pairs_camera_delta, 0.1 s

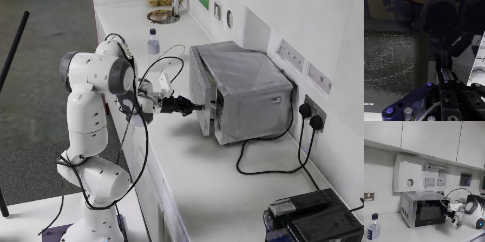R 71 -56 1848, 95 8 29, 20 57 -80, 0. Camera 1201, 0 -80 -60

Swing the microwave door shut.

position x=+19 y=-16 z=+20 rotation rx=+1.8 ry=-0.1 rz=-2.4
